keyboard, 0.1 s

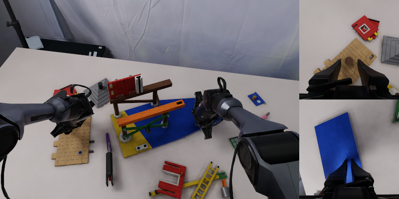R 177 710 451, -4 96 29, 14 29 -95, 9. L -274 687 429, -39 86 32, 64 1 77, 47. Camera 734, 0 79 61, 100 0 0

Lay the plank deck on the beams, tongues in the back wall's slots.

R> x1 L> a1 f3 w1
